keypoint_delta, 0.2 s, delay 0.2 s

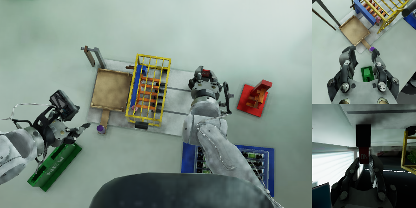R 152 932 324, 13 57 81, -99 0 16, 26. L -212 886 172, 56 67 49, 66 0 -76, 40. Camera 1028, 0 97 24, 100 0 0

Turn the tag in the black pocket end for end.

R501470499485501503515501498 L500500500503500497497500503
